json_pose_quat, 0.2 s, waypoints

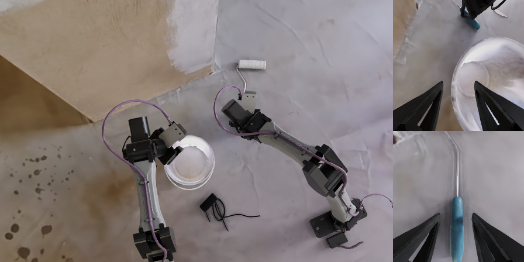R 486 -162 34, 40 -23 -89, -48 -88 1, 54. L 465 120 139, 2 -55 -84, -95 -28 16, 54. Camera 292 116 1273, 16 -7 -98, -40 -92 0
{"right": {"position": [0.486, -0.162, 0.034], "rotation": [0.061, 0.941, -0.239, 0.230], "gripper": 0.054}, "left": {"position": [0.465, 0.120, 0.139], "rotation": [0.227, 0.779, -0.558, 0.174], "gripper": 0.054}}

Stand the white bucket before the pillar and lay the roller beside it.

{"right": {"position": [0.488, -0.165, 0.016], "rotation": [0.062, 0.943, -0.233, 0.227], "gripper": 0.055}, "left": {"position": [0.473, 0.112, 0.130], "rotation": [0.221, 0.771, -0.564, 0.194], "gripper": 0.055}}
